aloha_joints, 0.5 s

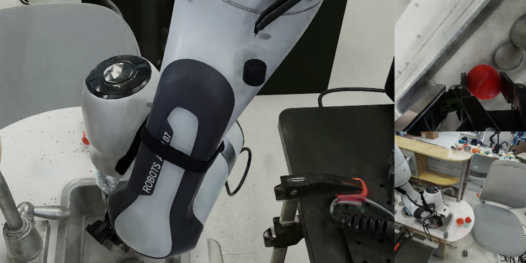R joints -8 66 -8 -102 16 170 18, 555 -193 -32, 3 -8 -100, 70 71 -4, 44. Camera 481 287 700, -3 -68 -73, -100 4 0
[-0.141, 1.157, -0.141, -1.776, 0.275, 2.971, 0.311, 0.50]

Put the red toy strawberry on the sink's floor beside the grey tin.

[-0.146, 1.196, -0.132, -1.721, 0.282, 2.972, 0.322, 0.04]
